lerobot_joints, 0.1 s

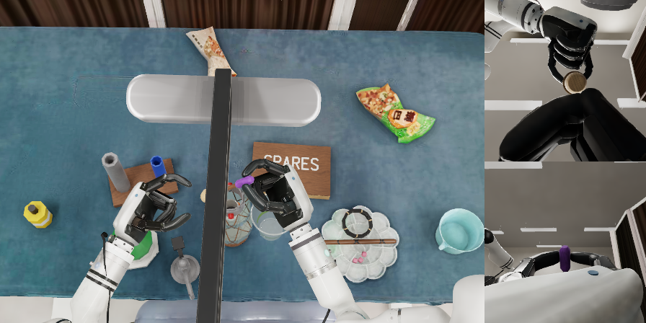R joints 34 -99 18 -106 -80 72 55, 363 -20 354, -2 73 68, 100 2 0, 13, tips 2 103 113, -13 117 145, -18 70 92, -34 75 80, -51 77 69. L joints -24 -91 -13 -103 88 67 -54, 350 80 292, 2 -88 48, 100 2 -1, 50, tips 0 91 126, 16 135 147, 20 69 88, 37 74 78, 53 77 69. Camera 7 -18 1209, 42 0 -91, 0 -100 0
{"right_j1.pos": 33.8, "right_j2.pos": -98.8, "right_j3.pos": 17.6, "right_j4.pos": -105.9, "right_j5.pos": -79.6, "right_j6.pos": 72.3, "right_j7.pos": 54.6, "right_grip.pos": 12, "right_thumb_x.pos": 2.4, "right_thumb_y.pos": 103.2, "right_thumb_z.pos": 113.0, "right_index_x.pos": -12.6, "right_index_y.pos": 117.3, "right_index_z.pos": 144.7, "right_middle_x.pos": -17.9, "right_middle_y.pos": 69.5, "right_middle_z.pos": 92.4, "right_ring_x.pos": -34.4, "right_ring_y.pos": 74.7, "right_ring_z.pos": 80.3, "right_little_x.pos": -50.5, "right_little_y.pos": 77.0, "right_little_z.pos": 69.2, "left_j1.pos": -23.7, "left_j2.pos": -90.9, "left_j3.pos": -13.4, "left_j4.pos": -103.3, "left_j5.pos": 87.7, "left_j6.pos": 67.3, "left_j7.pos": -54.0, "left_grip.pos": 48, "left_thumb_x.pos": 0.1, "left_thumb_y.pos": 91.2, "left_thumb_z.pos": 126.2, "left_index_x.pos": 16.3, "left_index_y.pos": 135.0, "left_index_z.pos": 147.2, "left_middle_x.pos": 20.5, "left_middle_y.pos": 68.8, "left_middle_z.pos": 87.5, "left_ring_x.pos": 37.1, "left_ring_y.pos": 73.7, "left_ring_z.pos": 77.7, "left_little_x.pos": 53.1, "left_little_y.pos": 77.5, "left_little_z.pos": 69.1}

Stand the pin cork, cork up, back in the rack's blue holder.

{"right_j1.pos": 33.0, "right_j2.pos": -102.0, "right_j3.pos": 17.3, "right_j4.pos": -103.2, "right_j5.pos": -82.2, "right_j6.pos": 74.3, "right_j7.pos": 58.3, "right_grip.pos": 0, "right_thumb_x.pos": 2.4, "right_thumb_y.pos": 103.1, "right_thumb_z.pos": 113.3, "right_index_x.pos": -12.6, "right_index_y.pos": 117.3, "right_index_z.pos": 144.7, "right_middle_x.pos": -17.9, "right_middle_y.pos": 69.5, "right_middle_z.pos": 92.4, "right_ring_x.pos": -34.4, "right_ring_y.pos": 74.7, "right_ring_z.pos": 80.3, "right_little_x.pos": -50.5, "right_little_y.pos": 77.0, "right_little_z.pos": 69.2, "left_j1.pos": -24.1, "left_j2.pos": -92.3, "left_j3.pos": -13.8, "left_j4.pos": -103.0, "left_j5.pos": 87.7, "left_j6.pos": 67.6, "left_j7.pos": -54.0, "left_grip.pos": 48, "left_thumb_x.pos": -0.1, "left_thumb_y.pos": 91.8, "left_thumb_z.pos": 125.6, "left_index_x.pos": 16.4, "left_index_y.pos": 134.2, "left_index_z.pos": 147.1, "left_middle_x.pos": 20.5, "left_middle_y.pos": 68.8, "left_middle_z.pos": 87.5, "left_ring_x.pos": 37.1, "left_ring_y.pos": 73.7, "left_ring_z.pos": 77.7, "left_little_x.pos": 53.1, "left_little_y.pos": 77.5, "left_little_z.pos": 69.0}
